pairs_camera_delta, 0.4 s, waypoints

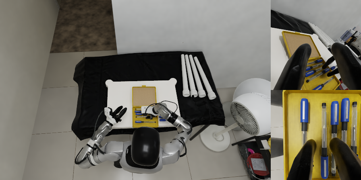R 78 175 1120, -47 42 78, -3 -89 46, 18. L -74 113 1015, 63 -67 39, 65 19 -74, 28. Camera 1155, 2 -48 -88

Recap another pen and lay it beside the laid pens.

R: position x=-10 y=+0 z=+8 rotation rx=+0.6 ry=+1.2 rz=-0.6 | L: position x=+0 y=+0 z=+0 rotation rx=-0.1 ry=+0.0 rz=+0.1 grip=+1
